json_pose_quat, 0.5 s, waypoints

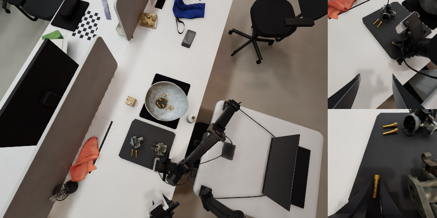R 352 232 37, 71 18 -68, 16 -98 -8, 18. L 286 377 168, 54 -39 -74, -58 -81 0, 59. Camera 378 61 967, 6 -19 -98, -94 -34 1
{"right": {"position": [0.352, 0.232, 0.037], "rotation": [0.071, -0.916, -0.059, -0.391], "gripper": 0.018}, "left": {"position": [0.286, 0.377, 0.168], "rotation": [0.109, 0.889, -0.286, 0.341], "gripper": 0.059}}

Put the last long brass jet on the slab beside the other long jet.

{"right": {"position": [0.344, 0.213, 0.125], "rotation": [0.097, -0.907, -0.044, -0.407]}, "left": {"position": [0.286, 0.377, 0.169], "rotation": [0.109, 0.889, -0.285, 0.341], "gripper": 0.060}}
